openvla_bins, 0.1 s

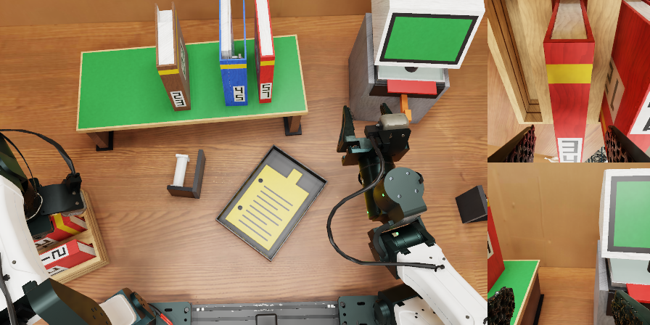R 220 -90 747, -8 -94 34, 100 -8 0, 66. L -391 115 778, -22 43 88, 40 86 -31, 46. Camera 931, -2 -33 -94

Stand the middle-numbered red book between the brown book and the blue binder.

128 128 128 128 128 128 173 128 130 133 127 128 128 123
